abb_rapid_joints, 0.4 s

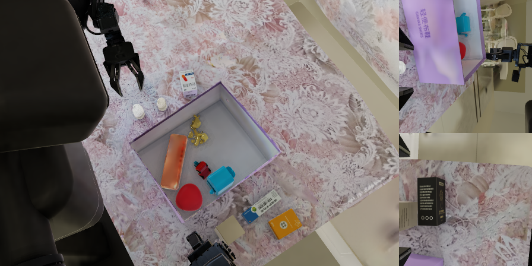R joints -39 -76 85 -134 66 -32 57, 199 -233 94, 10 5 -99, -24 97 2, 103. L joints 21 60 -30 -80 30 -49 -66, 167 248 97, -9 -95 -29, -100 9 0, 48. Camera 173 -221 955, 13 31 -94, 92 -39 0
T_ROB_R: MoveAbsJ [-38.6,-75.9,84.7,-133.6,66.2,-31.8,56.6], vmax, fine, tool0;
T_ROB_R: g_MoveTo 102.5;
T_ROB_L: MoveAbsJ [21.2,59.8,-29.6,-79.9,30.2,-48.6,-65.9], vmax, fine, tool0;
T_ROB_L: g_MoveTo 47.8;

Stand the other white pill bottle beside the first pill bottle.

Stop;
